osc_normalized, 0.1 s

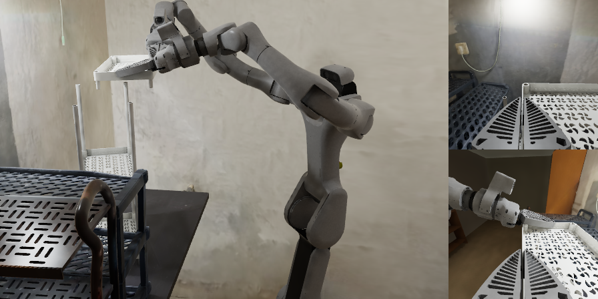R 340 -113 639, 36 86 -37, 92 -39 0, 3. L 481 -17 640, 88 -37 -30, -38 -92 0, 3. Base. Camera 824 1548 969, -37 -86 -34, -92 40 0

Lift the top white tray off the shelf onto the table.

[0.000, 0.000, 0.000, 0.000, 0.000, 0.000, 1.00, 0.000, 0.000, 0.000, 0.000, 0.000, 0.000, 1.00, -0.023, 0.021, -0.015]
